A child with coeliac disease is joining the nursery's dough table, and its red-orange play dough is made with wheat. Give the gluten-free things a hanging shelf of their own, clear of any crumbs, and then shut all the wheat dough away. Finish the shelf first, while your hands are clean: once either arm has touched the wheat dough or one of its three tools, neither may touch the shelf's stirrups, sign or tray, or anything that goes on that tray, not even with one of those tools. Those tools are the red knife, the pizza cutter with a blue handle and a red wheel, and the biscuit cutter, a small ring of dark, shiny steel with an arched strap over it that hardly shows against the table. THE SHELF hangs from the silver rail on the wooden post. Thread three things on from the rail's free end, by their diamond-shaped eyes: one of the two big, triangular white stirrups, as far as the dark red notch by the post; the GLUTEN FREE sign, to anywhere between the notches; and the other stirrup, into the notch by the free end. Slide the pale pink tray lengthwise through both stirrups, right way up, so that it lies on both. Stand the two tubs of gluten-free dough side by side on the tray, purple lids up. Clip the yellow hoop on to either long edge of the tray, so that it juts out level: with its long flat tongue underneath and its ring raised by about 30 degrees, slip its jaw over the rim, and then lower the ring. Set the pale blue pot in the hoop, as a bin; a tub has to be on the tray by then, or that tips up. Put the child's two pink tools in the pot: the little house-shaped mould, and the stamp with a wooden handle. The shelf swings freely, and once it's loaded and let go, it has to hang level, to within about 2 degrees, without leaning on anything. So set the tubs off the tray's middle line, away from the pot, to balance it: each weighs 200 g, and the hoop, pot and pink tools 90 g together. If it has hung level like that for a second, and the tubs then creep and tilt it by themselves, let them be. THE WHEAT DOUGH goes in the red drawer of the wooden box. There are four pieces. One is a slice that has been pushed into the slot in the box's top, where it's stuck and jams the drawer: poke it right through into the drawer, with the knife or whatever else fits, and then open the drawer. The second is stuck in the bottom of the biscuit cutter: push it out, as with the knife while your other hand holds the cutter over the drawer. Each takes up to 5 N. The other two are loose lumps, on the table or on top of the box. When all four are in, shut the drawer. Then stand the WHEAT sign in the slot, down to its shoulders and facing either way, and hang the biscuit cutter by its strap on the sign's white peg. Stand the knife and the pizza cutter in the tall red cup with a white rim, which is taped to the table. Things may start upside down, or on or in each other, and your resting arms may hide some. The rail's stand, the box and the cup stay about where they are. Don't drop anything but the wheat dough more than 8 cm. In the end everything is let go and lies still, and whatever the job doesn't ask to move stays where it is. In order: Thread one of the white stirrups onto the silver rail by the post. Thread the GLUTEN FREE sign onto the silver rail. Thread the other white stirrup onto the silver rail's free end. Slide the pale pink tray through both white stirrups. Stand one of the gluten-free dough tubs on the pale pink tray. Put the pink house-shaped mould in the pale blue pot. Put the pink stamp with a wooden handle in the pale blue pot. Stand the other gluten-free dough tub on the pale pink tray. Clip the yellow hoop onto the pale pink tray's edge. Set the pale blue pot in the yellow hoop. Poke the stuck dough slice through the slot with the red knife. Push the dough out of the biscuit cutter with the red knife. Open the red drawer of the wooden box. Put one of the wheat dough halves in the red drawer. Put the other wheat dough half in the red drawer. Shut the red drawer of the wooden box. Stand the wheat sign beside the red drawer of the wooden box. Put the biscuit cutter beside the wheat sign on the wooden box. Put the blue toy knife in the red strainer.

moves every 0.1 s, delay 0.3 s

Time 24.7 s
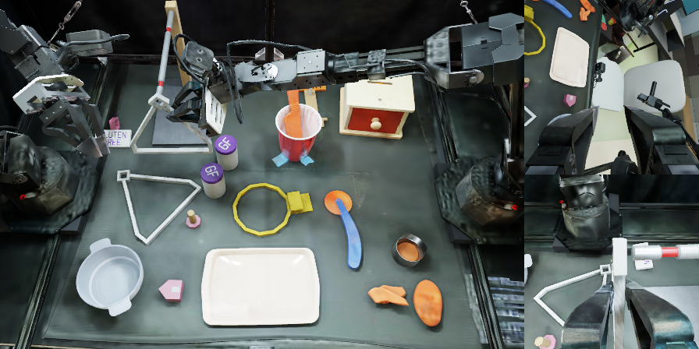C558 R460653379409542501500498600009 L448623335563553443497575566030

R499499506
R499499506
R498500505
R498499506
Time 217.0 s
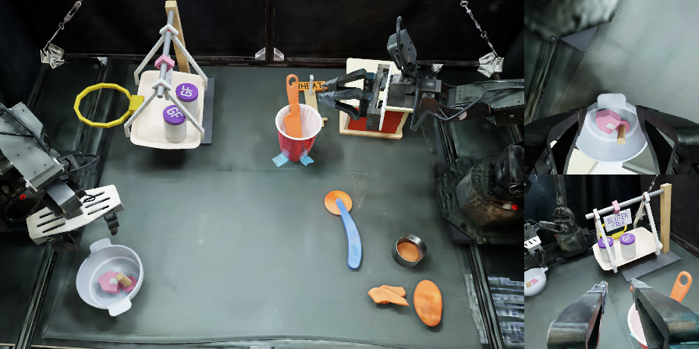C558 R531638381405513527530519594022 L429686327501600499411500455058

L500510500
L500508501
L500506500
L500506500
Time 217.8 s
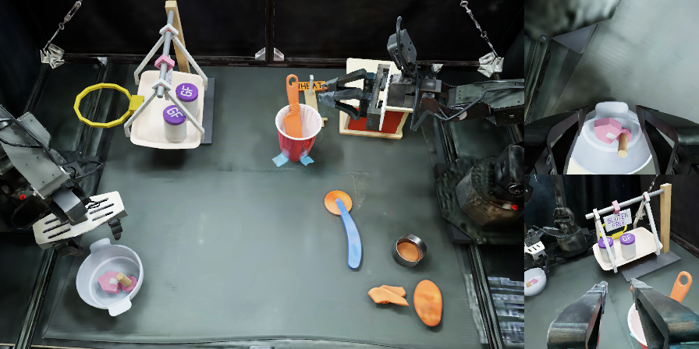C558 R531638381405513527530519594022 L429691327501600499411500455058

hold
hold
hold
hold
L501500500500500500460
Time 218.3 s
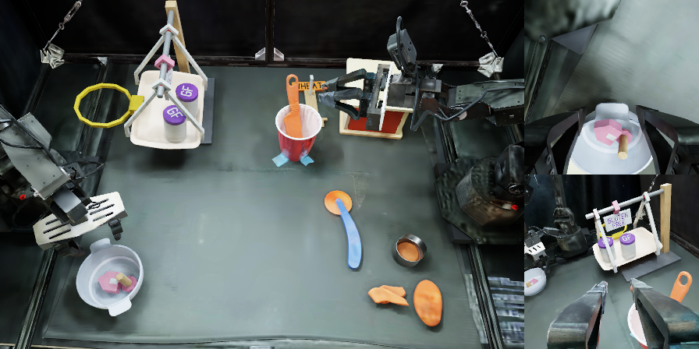C558 R531638381405513527530519594022 L428691327500600499411500455058

L500500500500500500460
L500499500500500500460
L500499500500500500464
L500499500500500500464
L501499500500500500464
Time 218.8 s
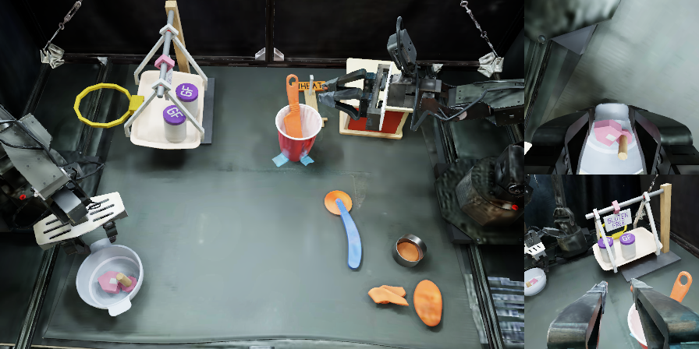C558 R531638381405513527530519594022 L428691327500600499411500455038

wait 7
L501496499
L501493499
L502481503
L503470506499501500490
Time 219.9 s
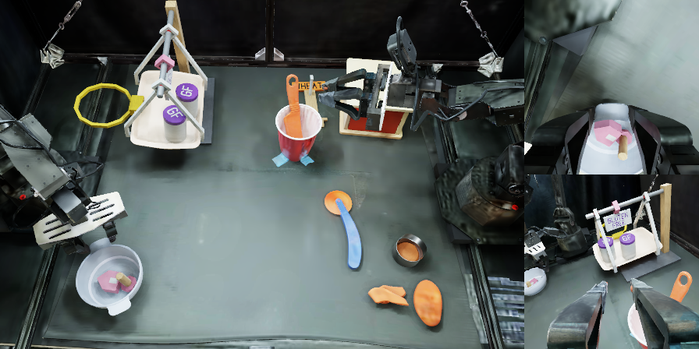C558 R531638381405513527530519594022 L428691328500600500411499455038

L504463521499503502490
L504462534499504504490
L503468539499503504490
L501475538499503504490
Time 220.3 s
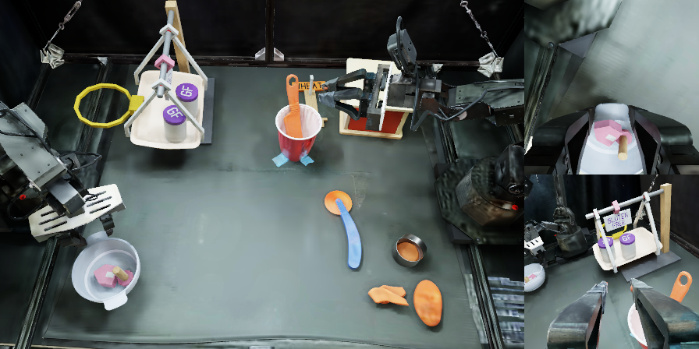C558 R531638381405513527530519594022 L428683331498600500409498458038

L501479535499503503490
L500481535500503503490
L500482536500503502490
L499483537501503502490
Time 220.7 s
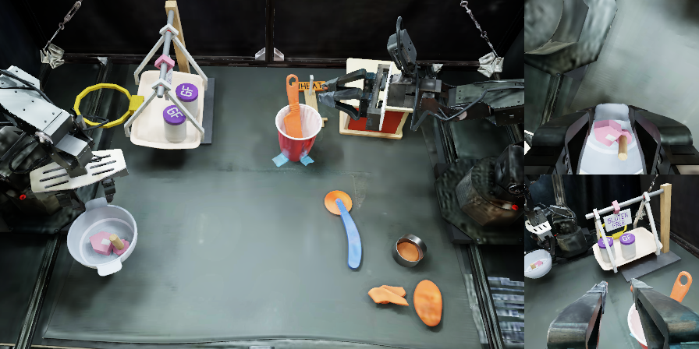C558 R531638381405513527530519594022 L429673345493600499407493464038

L498483538501503502490
L497483538501503502490
L496484539501503502490
L496485539502503502490
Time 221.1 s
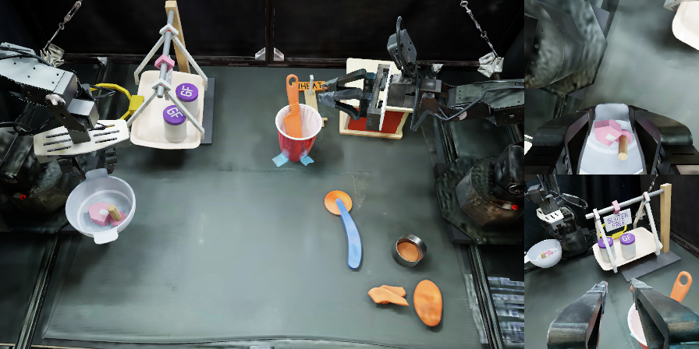C558 R531638381405513527530519594022 L428667358489599499405489470038

L495485540502503502490
L495485540502503502490
L494486540501503502490
L494488541501503502490
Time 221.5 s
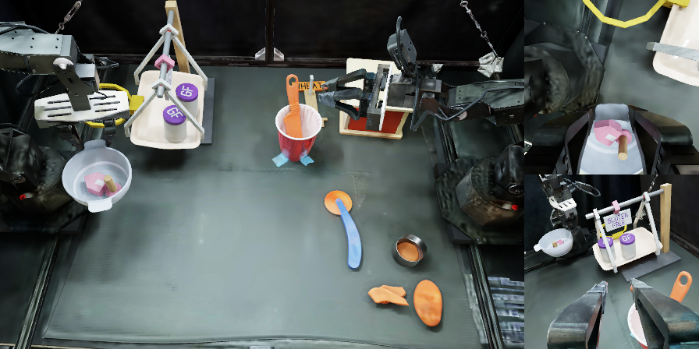C558 R531638381405513527530519594022 L426662371487599501404487475038

L493488542501503501490
L496492529
L496494530501502500490
L497494535501505501490
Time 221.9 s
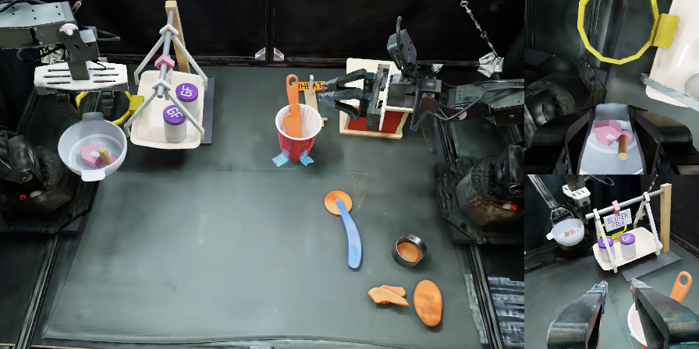C558 R531638381405513527530519594022 L423658384485599501403485481038

L495493543501504501490
L497494532
L497498532501502499490
L498500538501505499490
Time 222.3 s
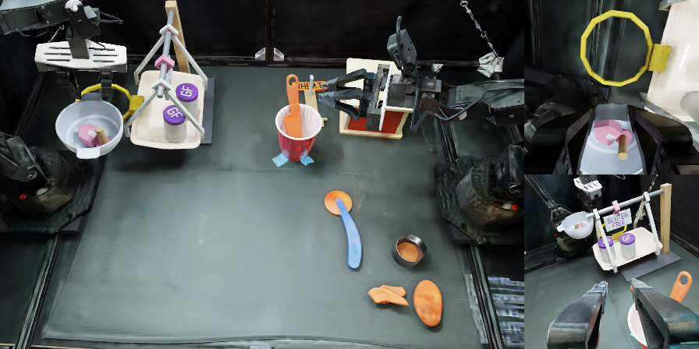C558 R531638381405513527530519594022 L421656395483599501402484486038

L497502544501505499490
L498501533
L499503529501502499490
L501504528501502498490
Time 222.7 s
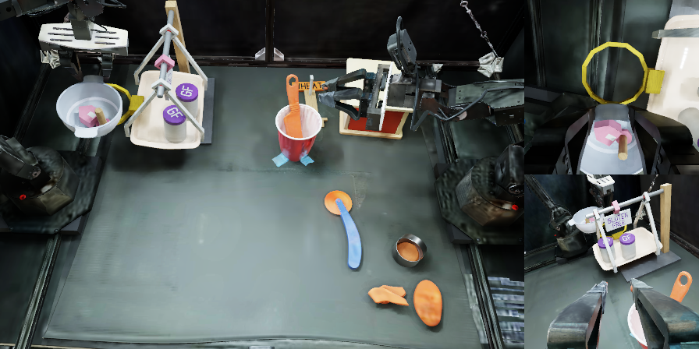C558 R531638381405513527530519594022 L420656407484599501402484492038

L500505527500502498490
L500504524
L500503520501501498490
L501501516
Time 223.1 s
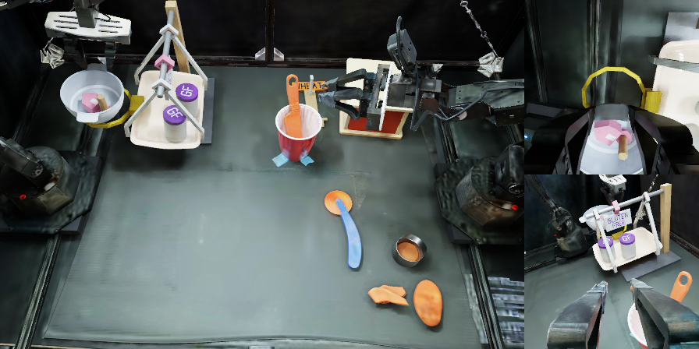C558 R531638381405513527530519594022 L419658416485599500401485495038

L501500512
L501500510501501499490
L501500511
L501501512
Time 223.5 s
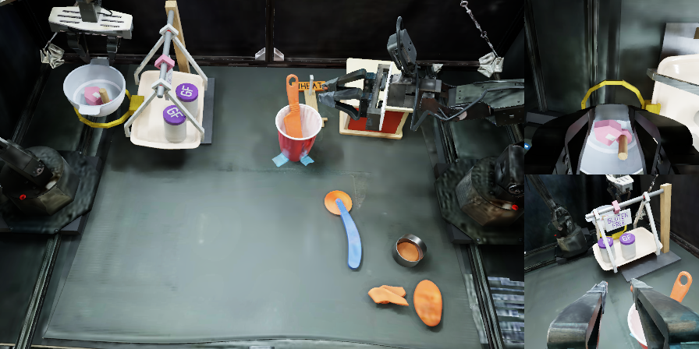C558 R531638381405513527530519594022 L419660420486599500401486496038

L501501512502500498490
L501500511
L501499508
L501498506
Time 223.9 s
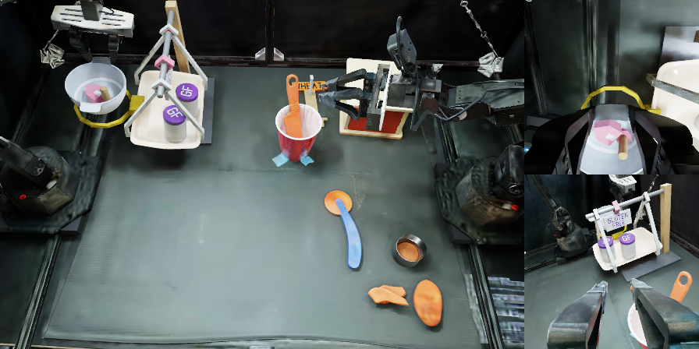C558 R531638381405513527530519594022 L419661423487599499401486497038

L501497505
L501497505
L502497505
L501497504
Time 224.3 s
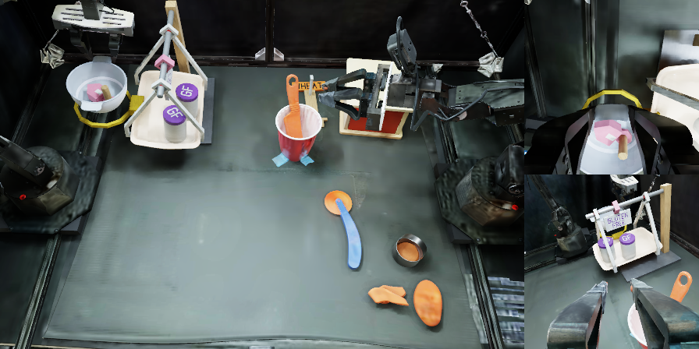C558 R531638381405513527530519594022 L419662424487599499401487497038

L501498503
L500499502
hold
hold
hold
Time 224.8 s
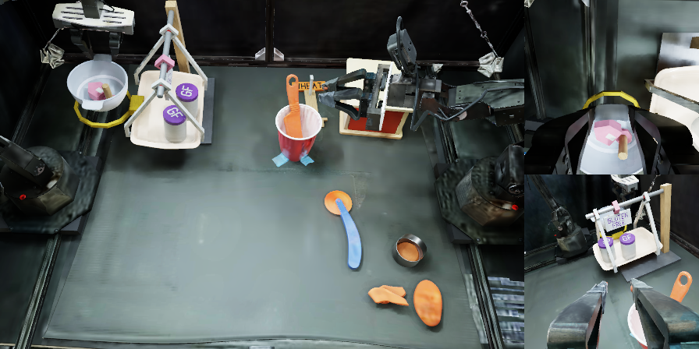C558 R531638381405513527530519594022 L419661425488599500401488497038

hold
L500501500499500500490
L500503499
L499509499498500499490
L498514498497500499490
L496519497497500500490
L496522495497500501490
L497522495
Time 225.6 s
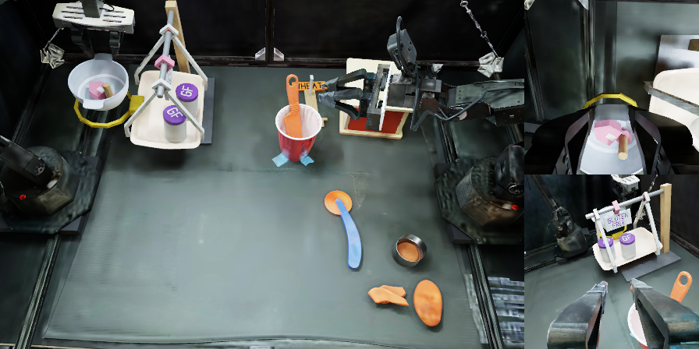C558 R531638381405513527530519594022 L419662425489599501401489497038

L497521496
L497518496
L497516496498500500490
L500515496498500498490
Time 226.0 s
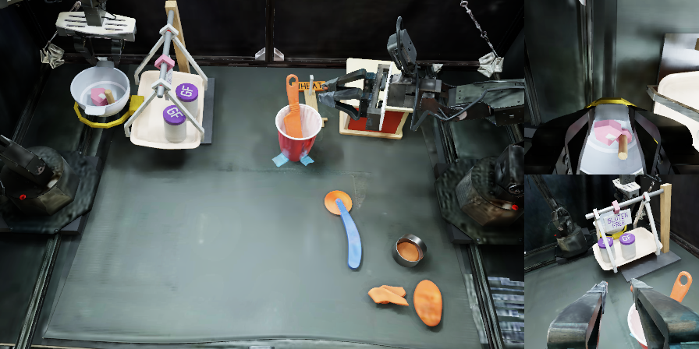C558 R531638381405513527530519594022 L419668425489599500401489497038

L502515496498500496490
L504514496498500495490
L504513496499500495490
L504512496499500495490
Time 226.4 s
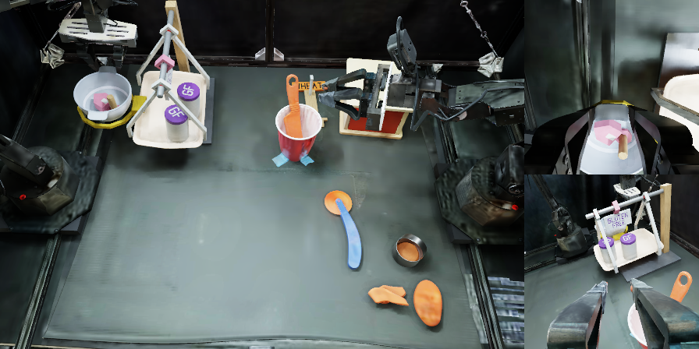C558 R531638381405513527530519594022 L419672425492600500400492498038

L502509495498500497490
L503509496498499497490
L504510495498500496490
L503510495498500497490
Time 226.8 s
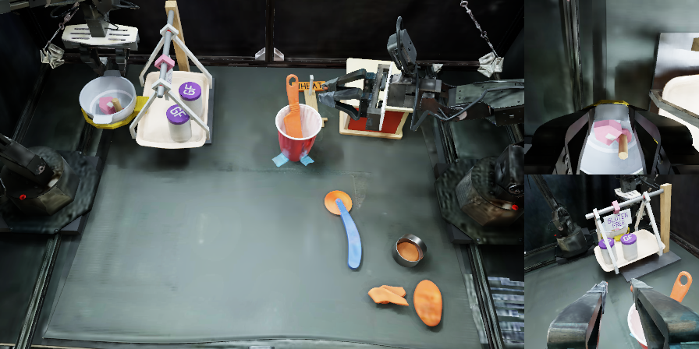C558 R531638381405513527530519594022 L420674426498600500400498498038

L501508495
L501507495
L501505495
L500505495
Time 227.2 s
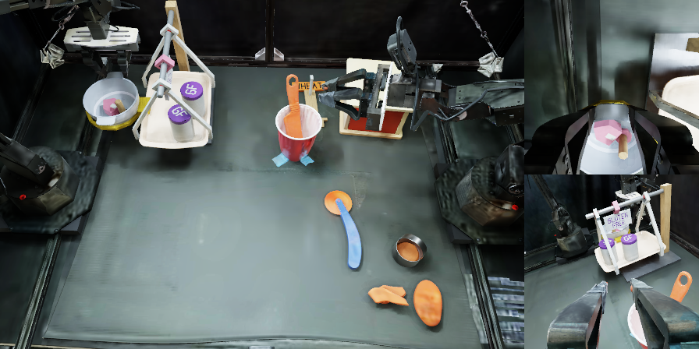C558 R531638381405513527530519594022 L422676426501600500400501498038

L500505495
L500505495
L500504495
L500502497
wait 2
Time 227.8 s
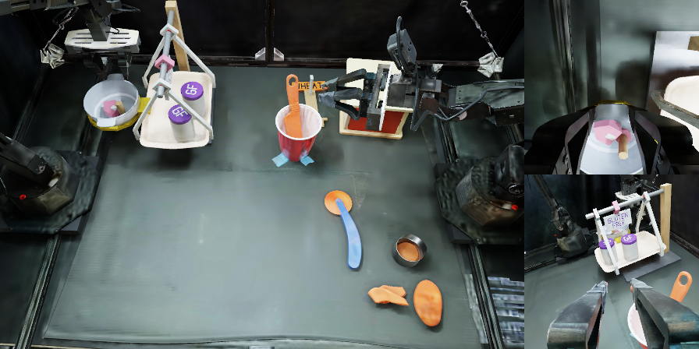C558 R531638381405513527530519594022 L421677425501600499400501498038

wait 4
R498501502501500498500 L500500500500500499520
R497502505501501495500 L500500500500500499520
R493502511501501488500 L500499500500500500517
R490501516501502483500 L500498501
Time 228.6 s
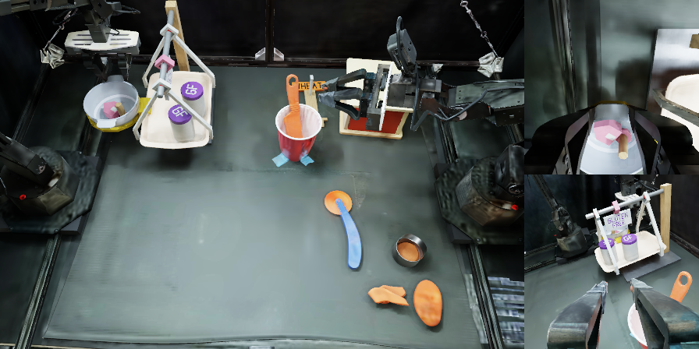C558 R531638381405514527530519594022 L422677425501600498400501498039

R489500519501502479500 L499491501
R489500519500501478500 L500485501
R489500519499500478505 L501476503502500499500
R490501520499499478505 L502470504503500498500
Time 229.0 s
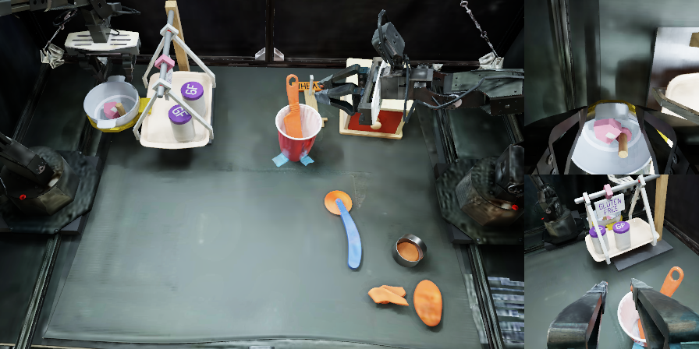C558 R529641386410532529534511593022 L421677424501600497400501498056

R491500520497498479500 L507464503508501496500
R492499520496497479500 L511461502512502495500
R492500520494496480500 L517458501517504493494
R493499520493495481500 L521457499519506491494
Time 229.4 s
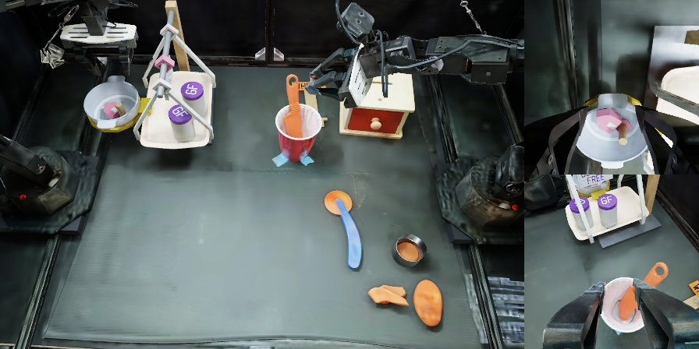C558 R525643393424559526534502594027 L422668424503600500400503498056

R495497514495496488500 L516469500514504493500
R496497514494495489500 L516472498514505493500
R494498517492493487500 L519469496516506491500
R496497514494495491500 L515476496513505493500
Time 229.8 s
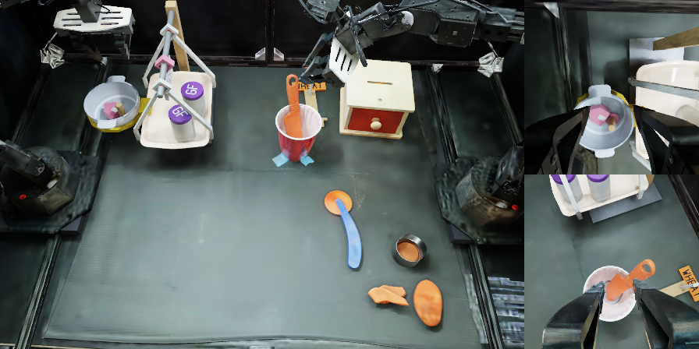C558 R524645399438577517529502596027 L428656423511598518401511506051

R497498515493493491500 L517476494513506492494
R496498515491490490500 L520473494515507491494
R497497512493493493500 L517479495511506493500
R498498514492493494500 L519479493511507493500
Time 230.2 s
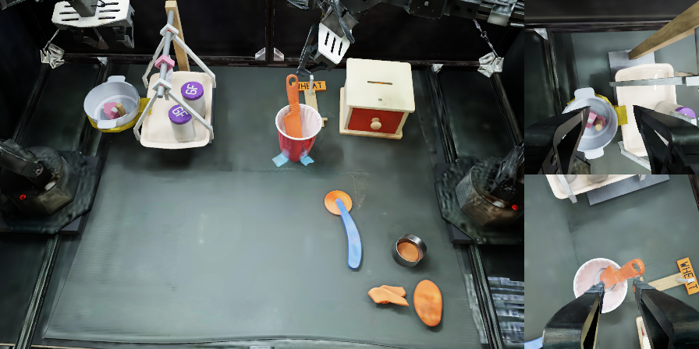C558 R523647404448585507522505597027 L432649421520593530402517513049

R497499514490489492500 L522477491513508491500
R498498510492492495500 L518481493510507493500
R500498511492492495500 L521481491510508492500
R499500510490488494500 L525479490512509490500
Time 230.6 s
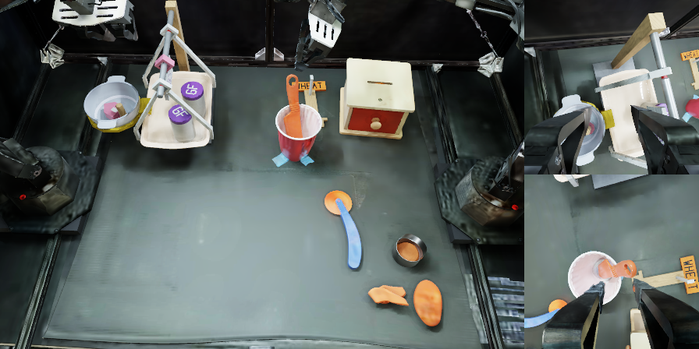C558 R522649409459591491511515598027 L439641418532585542406524525046

R499499506492491495500 L522483491509508492500
R501500507492491496500 L524485489509509492500
R499500506490488495500 L527484488510510490500
R500499503492490496500 L524486489508509492500
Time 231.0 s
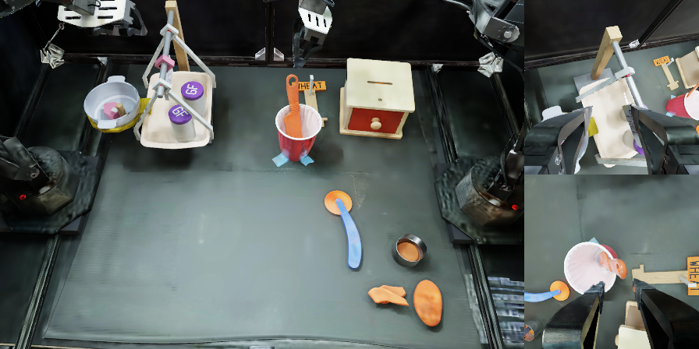C558 R522653413469592477503525597027 L446635414545576547412529538046

R501500502492490496500 L526487486508510492500
R500501500491488496500 L529487485508511490500
R500499499492490497500 L527488485507511491500
R501497499493491497500 L527490483506511491500
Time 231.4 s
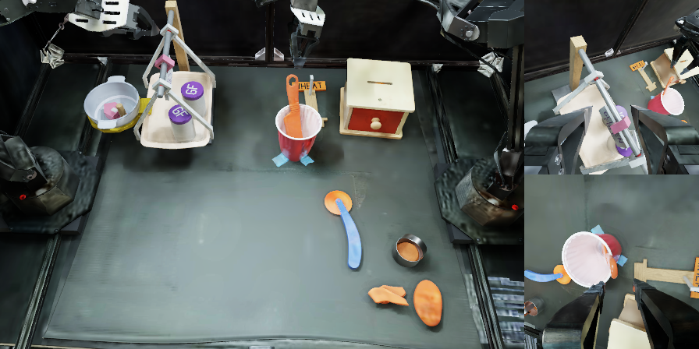C558 R522657415481590462493538592027 L455630410559565548421534551046

R501496498494492498500 L531491481507512491500
R501496497495493499500 L529492481506511492500
R500492497497495501500 L530494479506512491500
R499489498499497502500 L532497478506512491500
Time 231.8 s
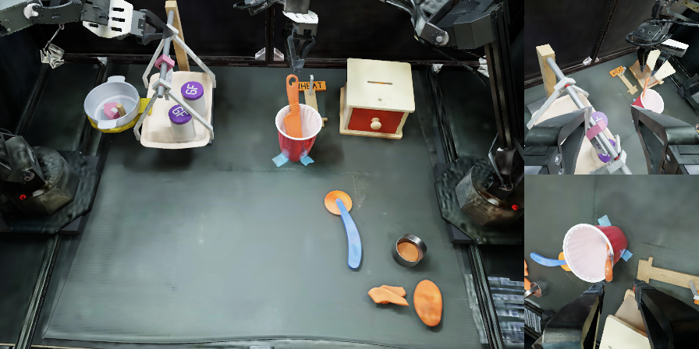C558 R523660415491588453487546588027 L463627404570555545431537562046

R500488499500498502500 L531497479505511492500
R500488498500498502500 L531498476505512492500
R500488498501499503500 L532500474504513491500
R500488498501499503500 L531500474504512491500
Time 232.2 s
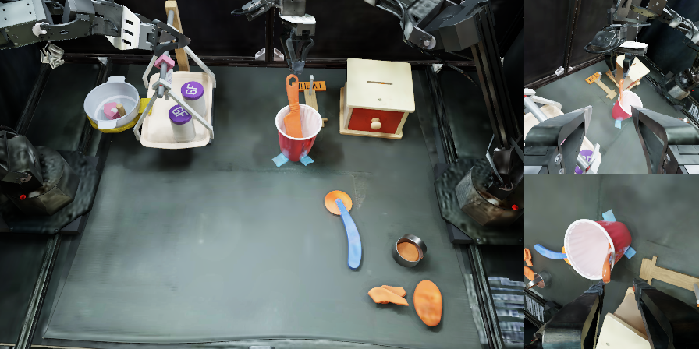C558 R523661415494586450485549586027 L473626397581544537445539574046

R500489498 L531501472504512491500
R501489498 L531501470505513491500
R500491499 L530502469505513491500
R500495500 L529503468505513492500
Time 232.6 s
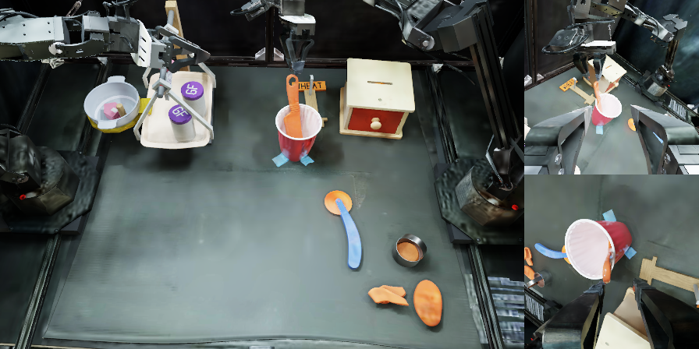C558 R523661415494586449484549586027 L483626388590534527460541582046

R500498500 L529503467505513491500
L527503467505512491500
L526504467504511490500
L526506466503512490500
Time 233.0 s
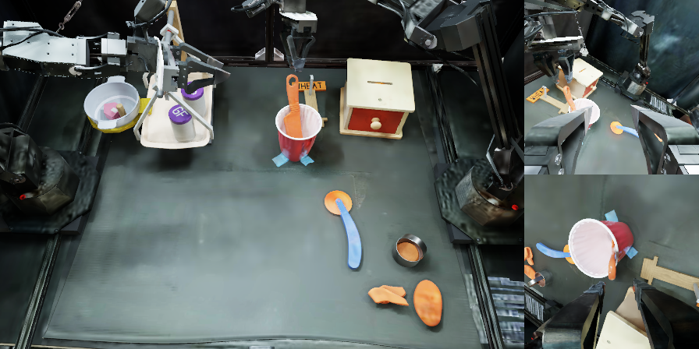C558 R523659414493586450484549586027 L493627377596523514478539589046

L524504468503512491500
L521504470504511492500
L518504473504510492500
L515502476503509493500
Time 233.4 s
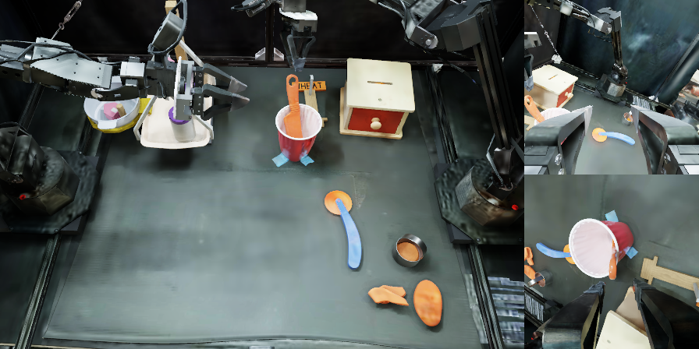C558 R523659414493586450483549586027 L501629366599512501495536593046

L512501481503508494500
L510499485502506495500
L507497490501504496500
L506495491501503496500
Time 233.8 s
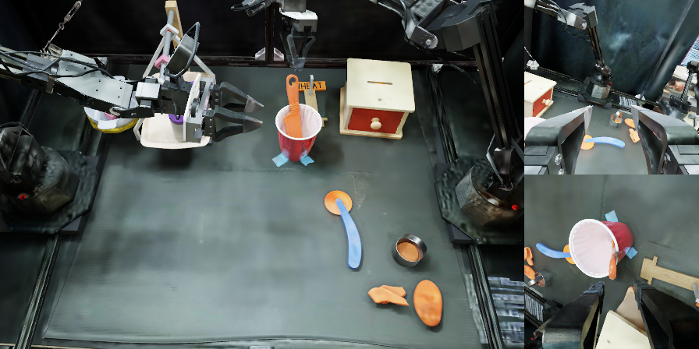C558 R523658414493586450483548586027 L506632358599506491507532595046

L507495491500503496500
L507495490500504496500
L507495491501504496500
L507495491501504495500
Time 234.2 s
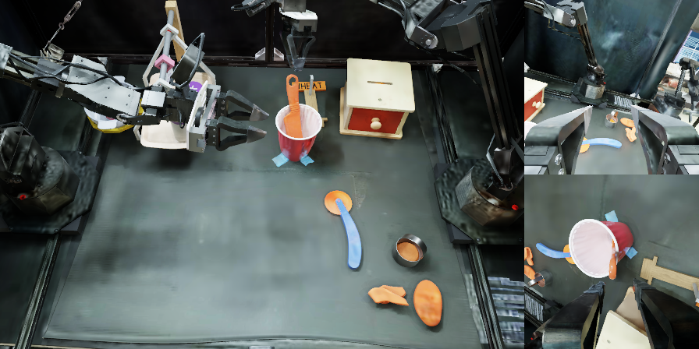C558 R523658414493586450483548586027 L508634356599503487511531595046

L506494492501503496500
L505494494500502497500
L503493496
L503492497
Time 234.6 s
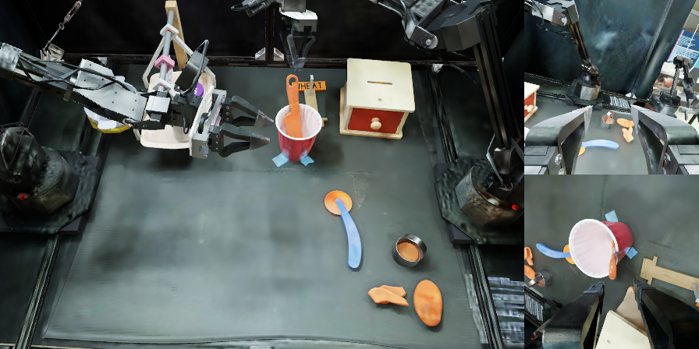C558 R523658414493586450483548586027 L509634354599501483516529594046

L503492498
L502493498
L502493498
L502494499
L501496498
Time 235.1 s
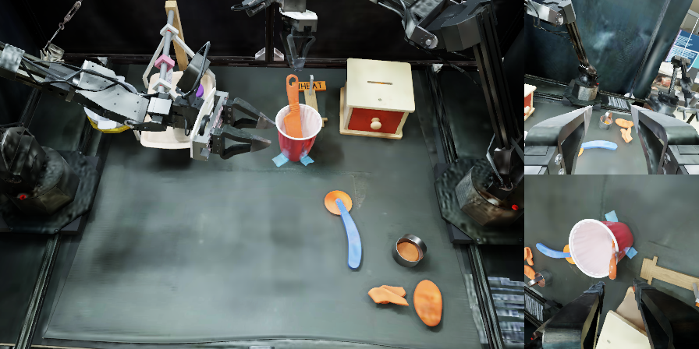C558 R523658414493586450483548586027 L510634353598501483517529594046

L501498500
hold
hold
hold
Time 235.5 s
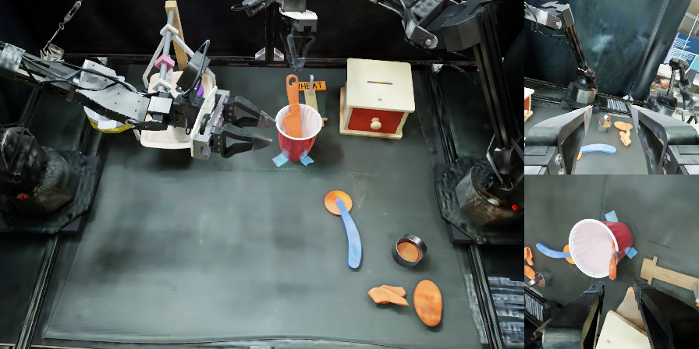C558 R523658414493586450483548586027 L510633352598499482517529594046

R499502497499499499500
R498505494
R497511490500498499500
R497516487
R497516486499498498500
R499512489
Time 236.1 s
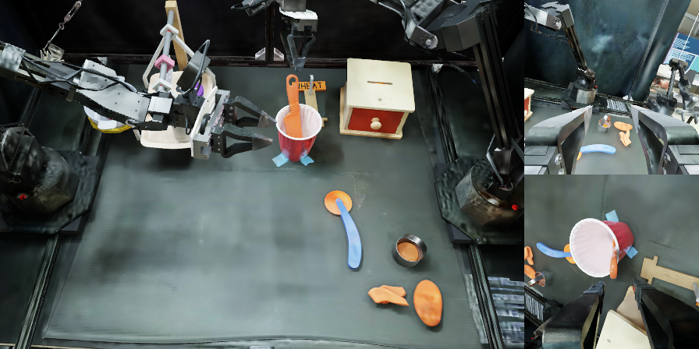C558 R523659414493586450483548586027 L510633352598499482517529594046

R500510491
R501510492
R501509492
R501509492
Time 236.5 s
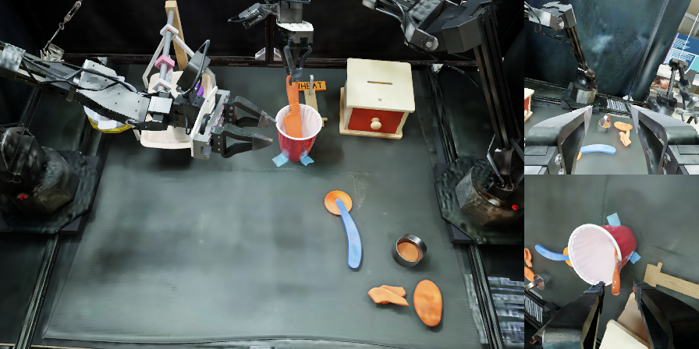C558 R522663411494586449483549585027 L510633352598499482517529594046

R500508493
R500507493
R501507493
R501506494
